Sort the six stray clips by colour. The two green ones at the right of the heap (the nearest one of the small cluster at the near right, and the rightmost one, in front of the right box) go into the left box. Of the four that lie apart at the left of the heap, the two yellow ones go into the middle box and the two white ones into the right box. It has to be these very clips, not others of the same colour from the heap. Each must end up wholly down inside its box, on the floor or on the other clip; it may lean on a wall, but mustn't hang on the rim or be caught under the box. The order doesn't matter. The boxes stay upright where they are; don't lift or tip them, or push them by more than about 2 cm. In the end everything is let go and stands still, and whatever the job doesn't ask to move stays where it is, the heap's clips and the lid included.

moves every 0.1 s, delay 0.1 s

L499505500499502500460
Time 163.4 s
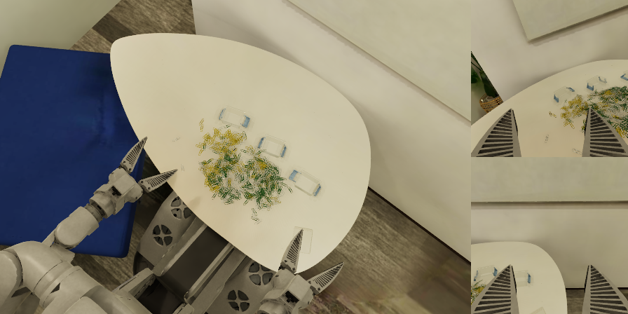C573 R553773271561540568575498434118e504751129 L443795343560535572566529431119e339758215

L499509500497504500460
L499520500493510499460
L498530501490514498464e487515527
L497539502488519498474e482522544
L497546501486523498495
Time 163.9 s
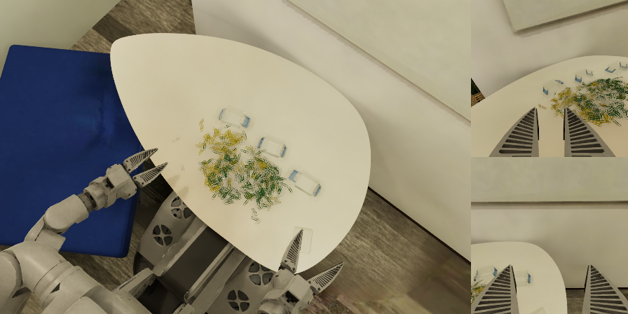C573 R553773271561540568575498434118e504751129 L440808342573543552550517415037e335762225

L497541503487520498500
L498534504490517498500
L499522504494512499500
L499512504496508499500
L501504502498504499500
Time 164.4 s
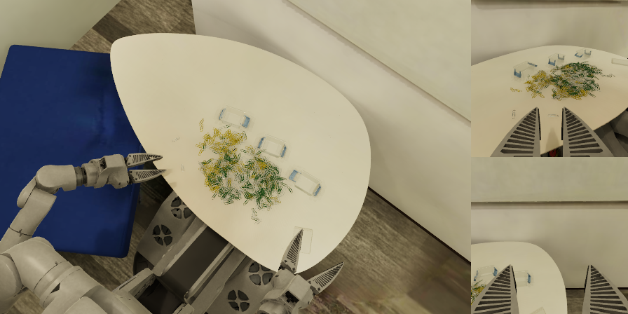C573 R553773271561540568575498434118e504751129 L438824343585548523526500403038e330770246

L501500502
L501498500
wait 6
L504503501
L507506502
L515514503
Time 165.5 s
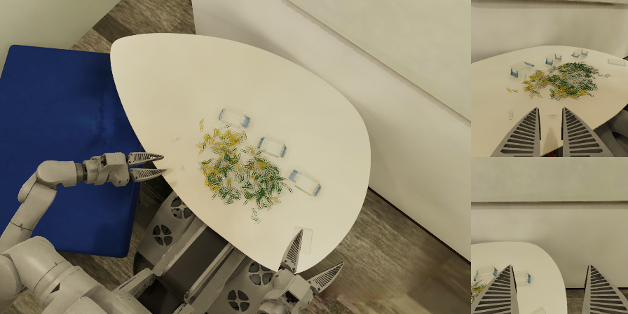C573 R553773271561540568575498434118e504751129 L440825343585547521525499403038e330771250

L521521506
L524522507
L524522508
L517516507
L511510506
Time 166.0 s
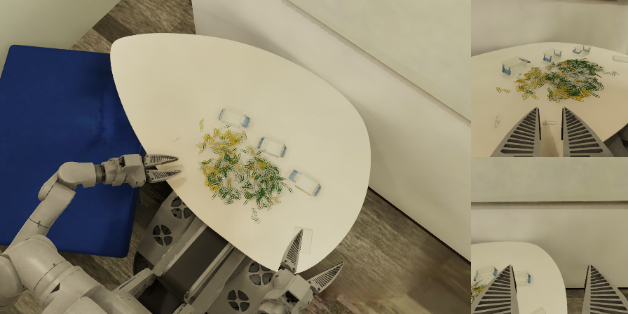C573 R553773271561540568575498434118e504751129 L451835345585548521525499403038e334777254

L505506503
L501503502
L499502501
L499502501
L499502501
L500502500
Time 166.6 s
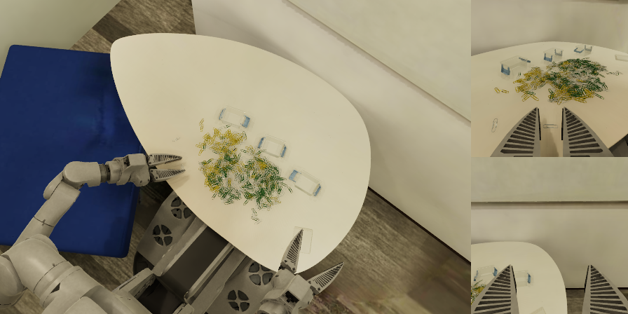C573 R553773271561540568575498434118e504751129 L452836345585548522525500403038e336778256

hold
hold
hold
L500503500
L500505500
L499505500
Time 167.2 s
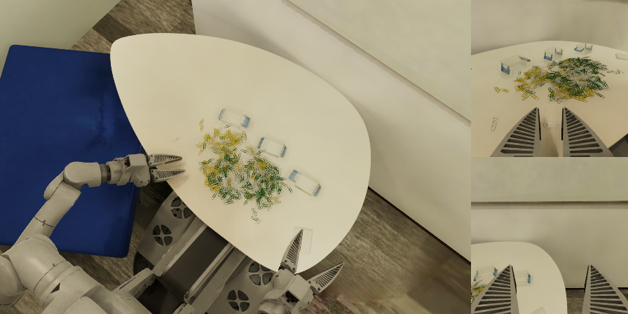C573 R553773271561540568575498434118e504751129 L452837345585548522525500403038e336778256

L500502500
L500503500
L500505500500499500500
L500505501
L500503500
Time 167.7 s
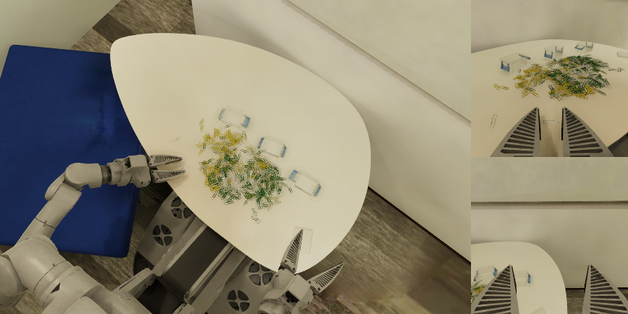C573 R553773271561540568575498434118e504751129 L452839345585548522526500403038e336778255

L500503500
L500504500
L500504500
L500503500
L501502501
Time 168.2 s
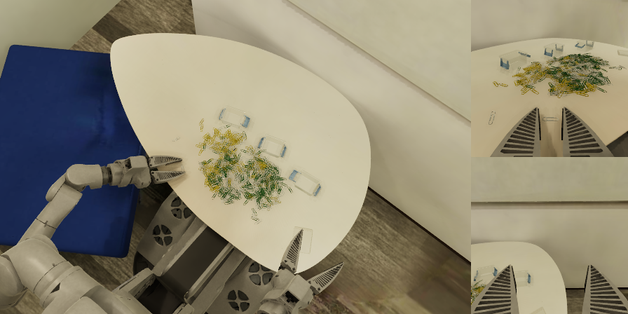C573 R553773271561540568575498434118e504751129 L452841345585548522526500403038e336779255

L501502501
L500502501
L500502500
L501502500
L501502500
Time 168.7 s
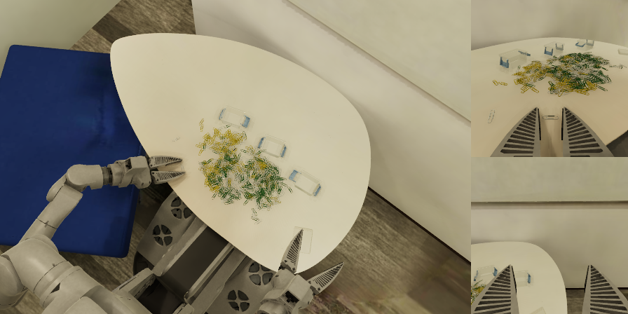C573 R553773271561540568575498434118e504751129 L452842345585548522526500403038e337779255

L500503501
L500503500
L500500500
hold
hold
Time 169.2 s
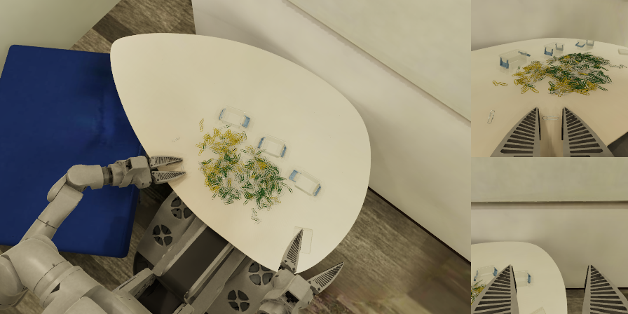C573 R553773271561540568575498434118e504751129 L452842345585548523526500403038e337779255

hold
L500501500
L500502500
L500502500
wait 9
L500501500500500500485
L500502500500500500485
L499502501500500500494
hold
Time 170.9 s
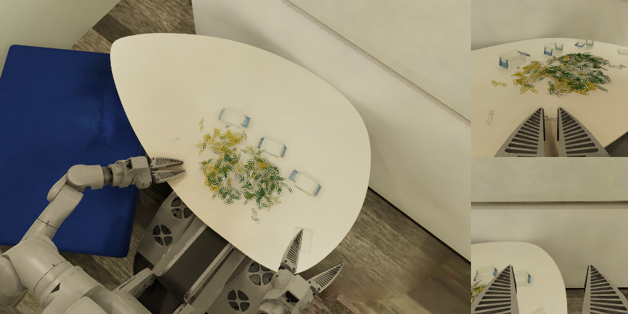C573 R553773271561540568575498434118e504751129 L453842345585548522525500403023e337779255

hold
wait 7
L499498500
L499495500
L499490500
L499486500
